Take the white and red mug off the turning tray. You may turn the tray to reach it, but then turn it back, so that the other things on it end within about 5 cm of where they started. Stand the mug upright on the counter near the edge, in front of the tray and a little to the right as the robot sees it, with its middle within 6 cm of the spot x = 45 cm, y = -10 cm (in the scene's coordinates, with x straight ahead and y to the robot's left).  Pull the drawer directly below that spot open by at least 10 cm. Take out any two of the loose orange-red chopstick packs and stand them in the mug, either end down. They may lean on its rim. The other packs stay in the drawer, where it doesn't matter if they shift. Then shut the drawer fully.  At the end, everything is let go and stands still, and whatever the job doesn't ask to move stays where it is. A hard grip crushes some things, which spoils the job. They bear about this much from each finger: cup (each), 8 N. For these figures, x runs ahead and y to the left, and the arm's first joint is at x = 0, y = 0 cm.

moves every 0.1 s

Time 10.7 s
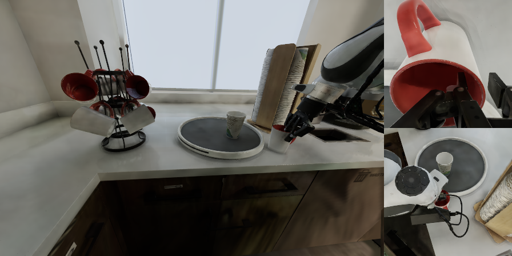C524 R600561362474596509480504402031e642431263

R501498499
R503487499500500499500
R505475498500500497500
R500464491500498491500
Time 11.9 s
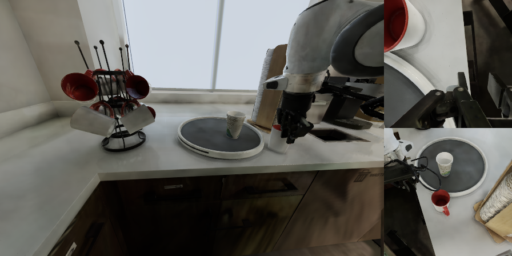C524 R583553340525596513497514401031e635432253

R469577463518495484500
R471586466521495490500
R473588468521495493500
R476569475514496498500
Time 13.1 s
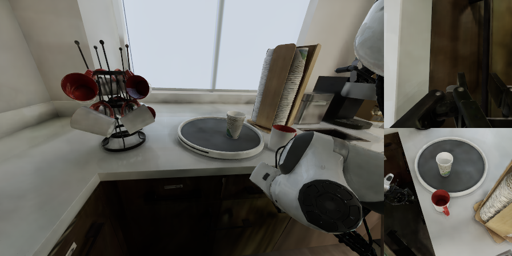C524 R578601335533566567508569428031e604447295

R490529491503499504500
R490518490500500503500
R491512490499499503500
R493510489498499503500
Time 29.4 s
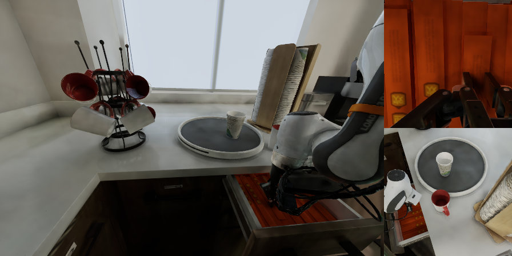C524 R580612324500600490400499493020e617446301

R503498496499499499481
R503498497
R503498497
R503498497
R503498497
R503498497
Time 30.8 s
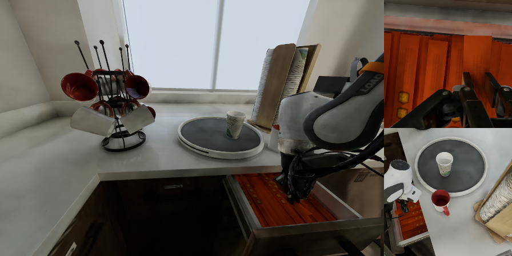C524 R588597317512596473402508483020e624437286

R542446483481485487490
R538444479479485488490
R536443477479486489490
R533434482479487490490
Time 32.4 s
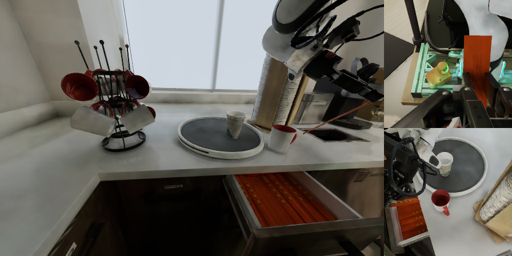C524 R616510325554549432420504440020e628434278

R500482601485498493490
R498495591487499493490
R496502579490499493490
R493506556495500495490
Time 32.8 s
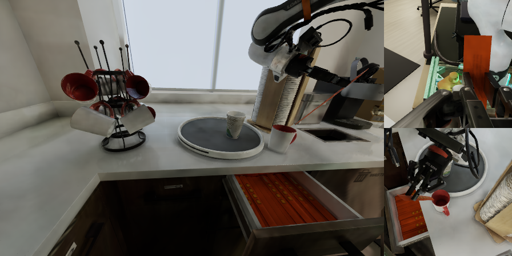C524 R619504348557534425421497439020e626446306

R492505538499499496490
R493503524503499497490
R495500518505499497490
R497500515505499497490
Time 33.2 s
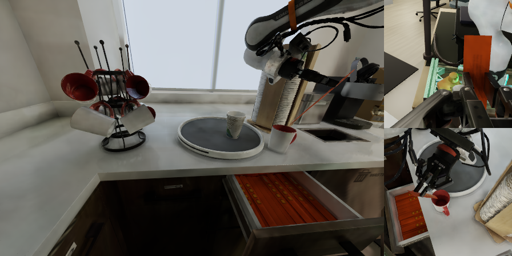C524 R617504353557532424421495439020e624452312

R499502513505499497490
R500504511503499497490
R500505507502499497490
R500505504
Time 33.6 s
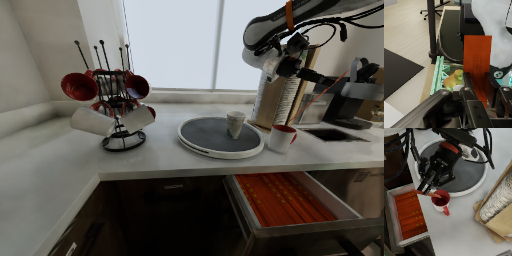C524 R617504355559533426422499438020e623453313

R500504502
hold
hold
hold
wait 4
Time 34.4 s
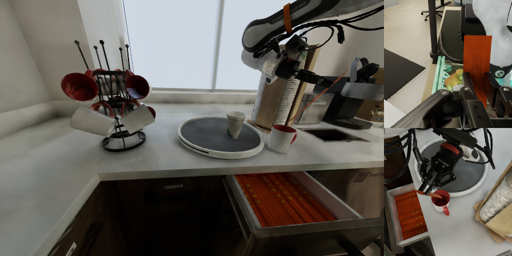C524 R617505356559532426422500438020e622454314

hold
hold
hold
hold
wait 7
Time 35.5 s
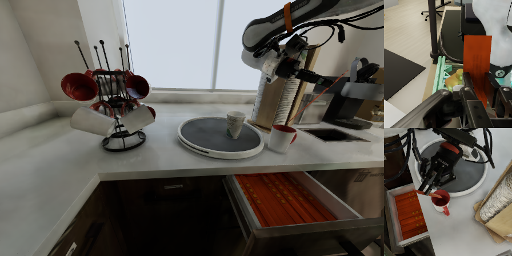C524 R617505356559532426422501438020e622454314

hold
hold
hold
hold
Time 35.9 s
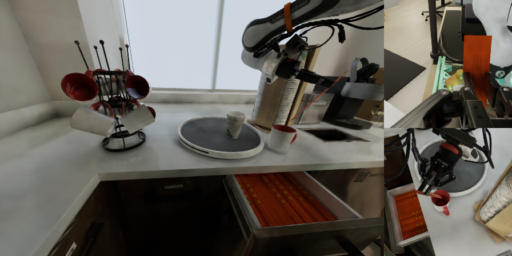C524 R617505356559532426422501437020e622453314

hold
R499508501
R498516503
R496528505
R495538507
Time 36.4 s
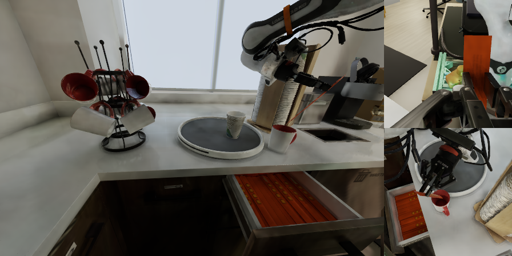C524 R616509356560534427422501437020e622454314

R493550509
R492557511
R491557511498502499490
R491553511498502499490
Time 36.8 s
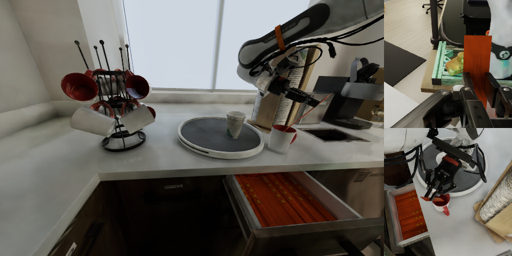C524 R615522358559534427422500437020e622458318

R492543510
R492534509
R493520508499501499516
R493510507500501499516
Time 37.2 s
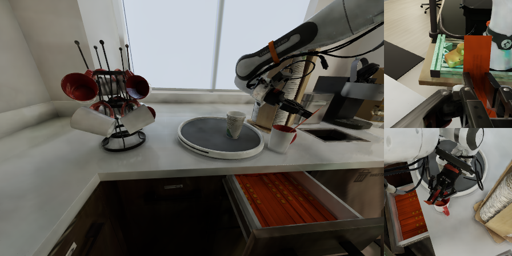C524 R614534359559533426422499437024e621463322

R494504506500501499516
R494502506500501499508
R494502506
R494502506
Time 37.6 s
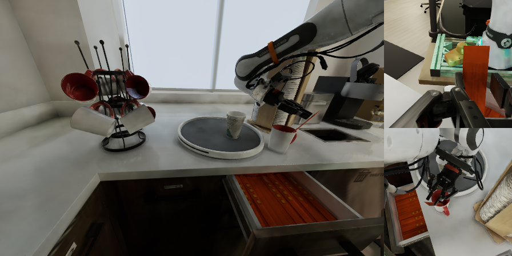C524 R613534360559534426422500438036e620463322

R495502505
R496502504
R498500502
hold
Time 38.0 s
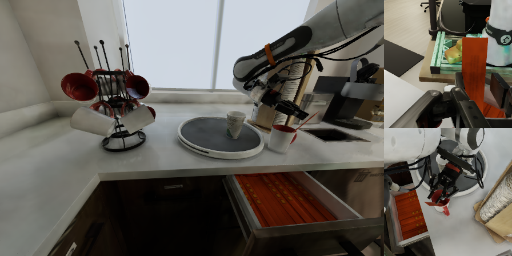C524 R612536361559533426422500438036e619465323

R501497499
R501497499
R501498499
R501498499
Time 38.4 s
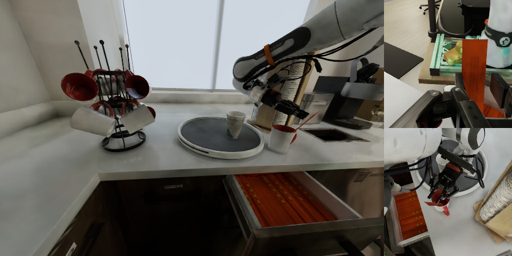C524 R612535361558532426421500438036e619466324

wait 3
R492498505501500501500
R484496512502501501500
R470506503509504504500
R459518494516507506500
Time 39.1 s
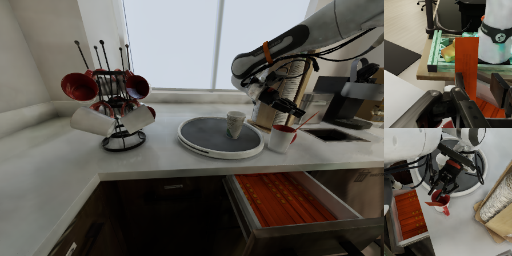C524 R607535362556537426420501440036e618466323

R452531481522509508500
R451537473527510509500
R456540461529511509500
R462541452530511509500
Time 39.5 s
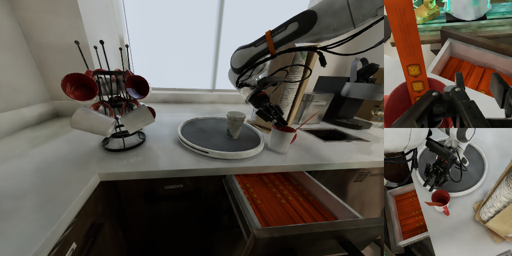C524 R589547358542559431413505451036e618459317

R472546444530511509500
R479551438531511509500
R485556434531512509500
R489558433531512509500
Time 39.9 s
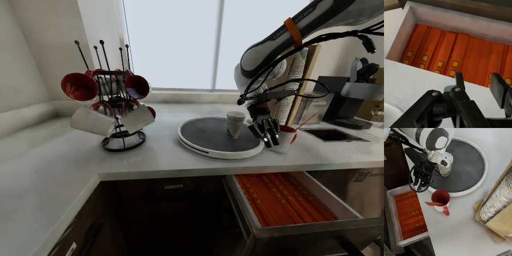C524 R576563344526580446407508465036e620445301

R491560433531512509500
R492560435532512509500
R494561441531511509500
R496562446529510509500
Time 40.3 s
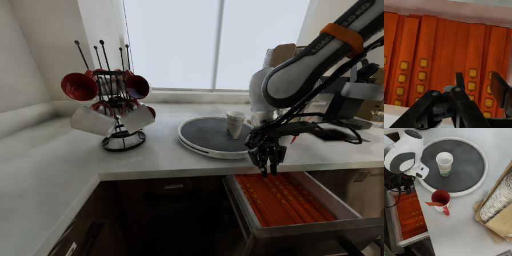C524 R569583327512594469402506481036e621438288

R500562459525508508500
R502562469521505508500
R504554483515502506500
R502549490510500505500
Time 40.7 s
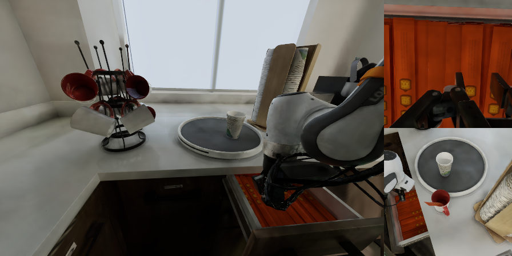C524 R569598319505599487401503489036e618439287

R501534495505499504500
R499520497503498503500
R498509497502497502500
R497502498502496502500
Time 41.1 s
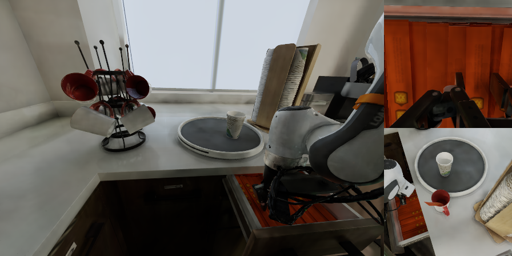C524 R570607318503599490400502491036e614443294

R496499499502496502500
R497499499502496501500
R498499498501497501500
R499500497
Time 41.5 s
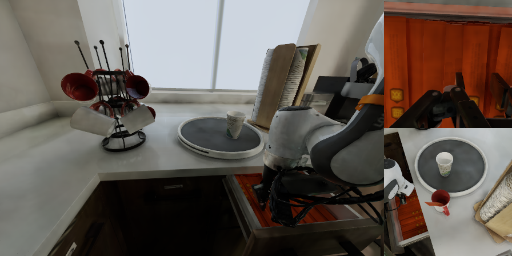C524 R569607318502600491401501488036e614443294

R501500498
R502500498
R502500498
R502500499
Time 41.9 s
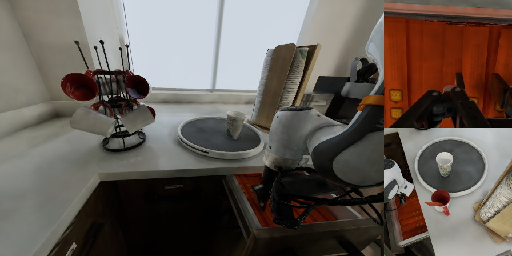C524 R568607317502600491401501488036e614443294

hold
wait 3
R499503501
R498507502
R498511501499501500500
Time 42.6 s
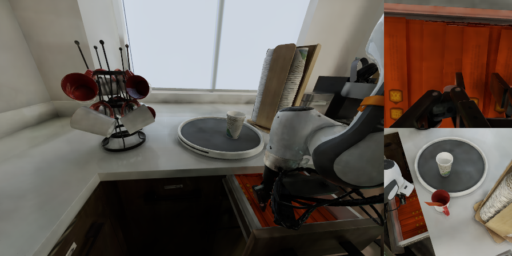C524 R569607317502600491401500487036e614443295

R498514501
R498515501
R497514502498501500500
R497512502
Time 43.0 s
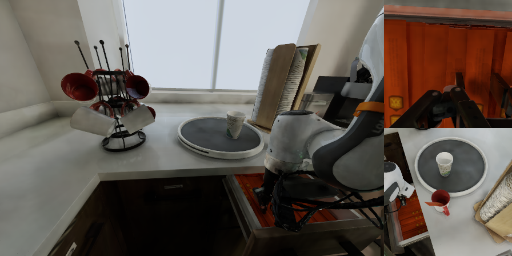C524 R569610317501600490401500488036e613445297

R497510503
R497508504
R497506505
R497505505
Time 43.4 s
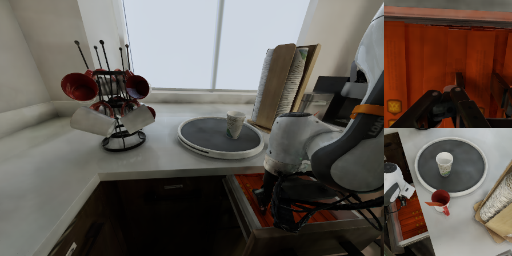C524 R569611316501599490401500488036e612446298

R497504505
R497504504
R498504503
R498503502
